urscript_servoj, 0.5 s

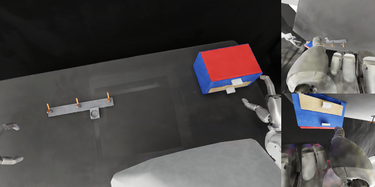R joints -10 -55 79 82 -119 -57 -1, 418 -437 150, 87 16 -46, -47 52 -71, 92, tips -56 -44 200, -55 -151 199, -19 -77 100, 0 -79 94, 19 -84 81. L joints 85 -88 -19 87 -83 1 22, 380 433 178, 0 -42 -91, 98 16 -8, 92, tips -58 49 199, -59 155 198, -17 76 101, 2 78 95, 22 81 85. Camera 191 52 875, 38 -8 -92, -20 -98 0
servoj([-0.1660, -0.9637, 1.3842, 1.4364, -2.0802, -0.9989, -0.0191]) # right
rq_move(7) # right
set_thumb([-0.056, -0.044, 0.200]) # right
set_index([-0.055, -0.151, 0.199]) # right
set_middle([-0.019, -0.077, 0.100]) # right
set_ring([0.000, -0.079, 0.094]) # right
set_little([0.019, -0.084, 0.081]) # right
servoj([1.4799, -1.5318, -0.3262, 1.5165, -1.4527, 0.0098, 0.3766]) # left
rq_move(9) # left
set_thumb([-0.058, 0.049, 0.199]) # left
set_index([-0.059, 0.155, 0.198]) # left
set_middle([-0.017, 0.076, 0.101]) # left
set_ring([0.002, 0.078, 0.095]) # left
set_little([0.022, 0.081, 0.085]) # left

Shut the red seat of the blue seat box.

halt
